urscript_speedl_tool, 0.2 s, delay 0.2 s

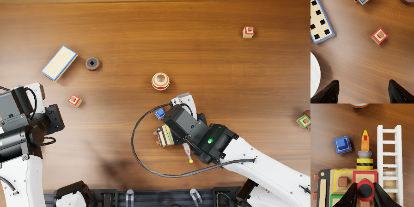R 81 782 196, -12 87 48, 96 -2 29, 18. L -301 710 193, -15 87 47, 96 0 29, 52. Camera 903, 0 95 31, 100 0 0

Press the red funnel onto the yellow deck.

speedl(in_tool([-0.009, 0.007, 0.004, 0.00, 0.00, 0.00]), a=5) # right
rq_move(243) # right
speedl(in_tool([0.000, 0.000, 0.000, 0.00, 0.00, 0.00]), a=5) # left
rq_move(113) # left
